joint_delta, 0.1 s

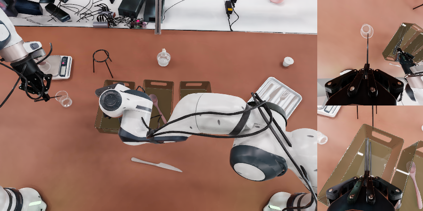R joints 55 59 11 -66 -34 135 60, 413 181 45, 32 10 -94, 37 -93 2, 4. L joints 1 2 -3 -127 -16 102 -10, 399 449 205, -43 -27 -86, 31 -94 14, 6. Camera -5 5 961, 45 -1 -89, 1 -100 2

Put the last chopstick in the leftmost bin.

R500521499517500516500496 L500500500500500500500495
